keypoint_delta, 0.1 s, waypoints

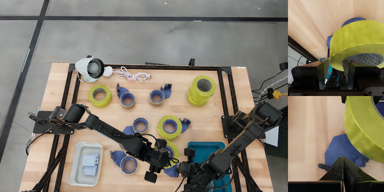R 160 978 66, -59 81 5, 9 1 100, 0. L 88 949 90, 53 82 -19, 32 1 95, 26. Camera 1040, 0 91 42, 100 0 0

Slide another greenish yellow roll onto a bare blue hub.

R500503501505504502505503502 L500516500492500476508500525
